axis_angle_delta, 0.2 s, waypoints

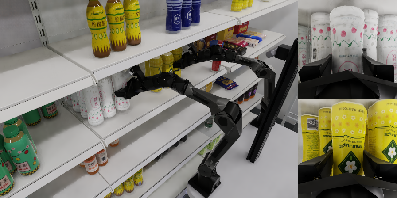R 424 64 408, 83 37 -42, -41 91 -1, 55. L 397 442 413, 80 44 -41, -48 88 1, 56. Camera -262 885 928, 60 -55 -58, -68 -74 0

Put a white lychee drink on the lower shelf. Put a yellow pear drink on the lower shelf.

right position: -3.1 -1.5 0.0; rotation: 0.07 0.20 -0.98 0.3; gripper: 3.8
left position: -2.8 -1.5 0.0; rotation: -0.17 -0.43 -0.89 0.6; gripper: 3.8
